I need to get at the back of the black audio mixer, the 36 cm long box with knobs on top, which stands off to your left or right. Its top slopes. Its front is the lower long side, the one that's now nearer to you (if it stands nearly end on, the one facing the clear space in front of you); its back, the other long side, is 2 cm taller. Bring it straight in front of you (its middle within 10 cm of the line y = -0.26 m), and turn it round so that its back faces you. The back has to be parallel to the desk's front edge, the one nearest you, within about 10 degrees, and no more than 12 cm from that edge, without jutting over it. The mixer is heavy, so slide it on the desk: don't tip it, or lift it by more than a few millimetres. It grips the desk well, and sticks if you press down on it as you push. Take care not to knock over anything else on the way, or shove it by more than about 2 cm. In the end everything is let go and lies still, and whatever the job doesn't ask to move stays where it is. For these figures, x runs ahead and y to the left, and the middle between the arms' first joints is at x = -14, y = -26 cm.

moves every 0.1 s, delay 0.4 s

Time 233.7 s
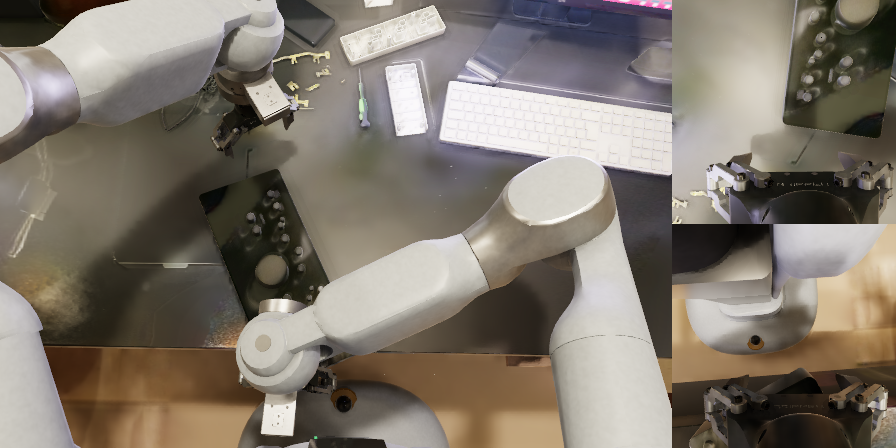C572 R480737255494599490400495508103e566642296 L468714352496600496414494449102e425587297

R510498505
R514498507501499499500
R518498510502499497500
R522498513504499496500
R525498516504499496500
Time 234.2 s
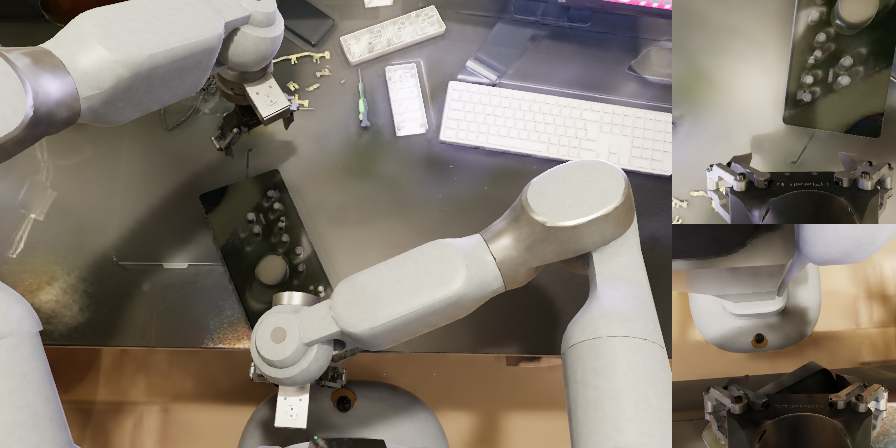C572 R484737257493599489400494508103e571642296 L468714352496600496414494449102e425587297

R529498517504499496500
R531498519504499495500
R532498518504499495500
R532498518505499495500
R532498518505499495500e514478502
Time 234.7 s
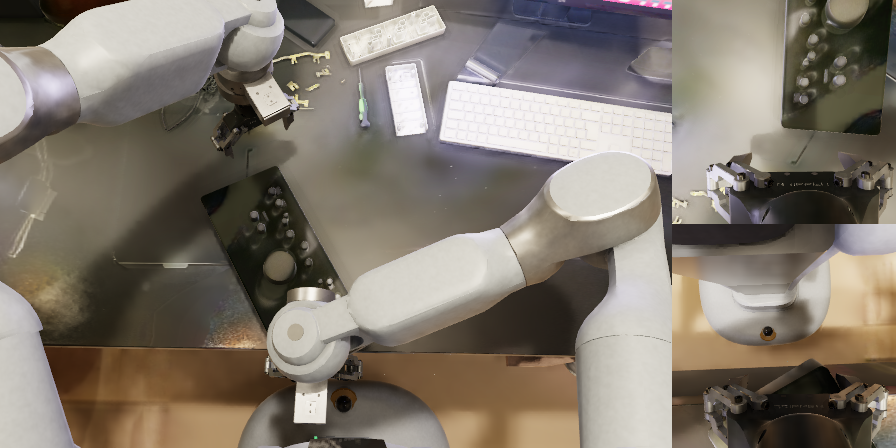C572 R492735261497600493400497504103e576637296 L468714352496600496414494449102e425587297

R532498518504498495500e514476502
R531498519503498496500
R531498519503499496500
R530497519504500496500
R530497520504499496500e513476499
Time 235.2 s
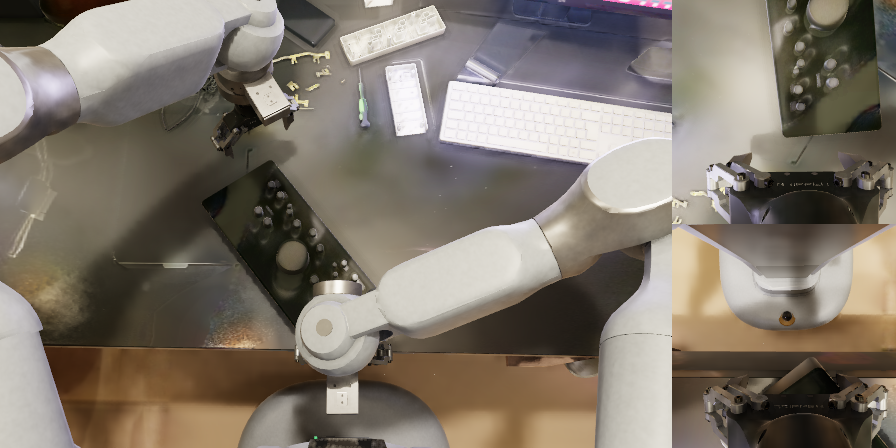C572 R506733268503600499400503500103e584628296 L468714352496600496414494449102e425587297

R529496521503499496500e512474499
R528496522504499496500
R527496523504500496500
R526496524504500496500
R525495525504500496500
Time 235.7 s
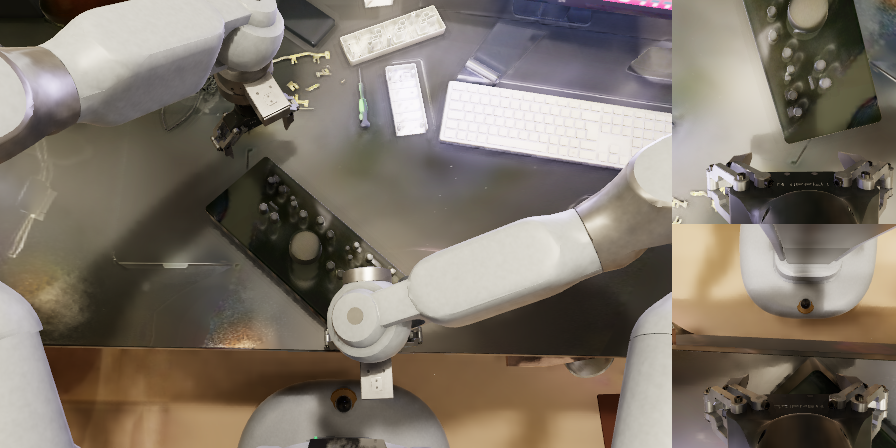C572 R517732274507600503400507497103e591621295 L468714352496600496414494449102e425587297

R523495525503499497500e510478496
R516497518503500498500e504481498
R515496519503501498500
R514496519503500498500
R514496520503500498500
